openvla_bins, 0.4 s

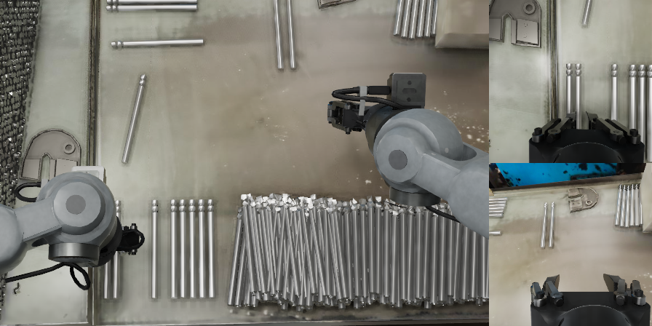R 169 -87 1199, -10 -24 96, 99 -2 10, 70. L -192 130 1227, 1 22 97, 100 -3 0, 16. Camera 1229, 0 -31 -95

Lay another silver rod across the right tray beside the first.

128 128 128 128 128 128 199 127 129 132 128 127 128 0
